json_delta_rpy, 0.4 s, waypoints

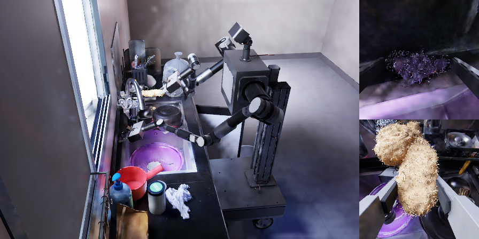R 492 -127 504, 77 -10 -63, -13 -99 0, 39. L 750 -59 220, 87 -19 -46, -21 -98 0, 82. Camera 538 1624 1491, -8 -82 -56, -100 10 0

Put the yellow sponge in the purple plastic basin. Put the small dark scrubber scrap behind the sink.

{"right": {"position": {"x": -0.1, "y": -0.1, "z": -0.2}, "grip": 0.43}, "left": {"position": {"x": -6.7, "y": 2.7, "z": 4.2}, "rotation": {"roll": 0.1, "pitch": 0.0, "yaw": 0.1}}}
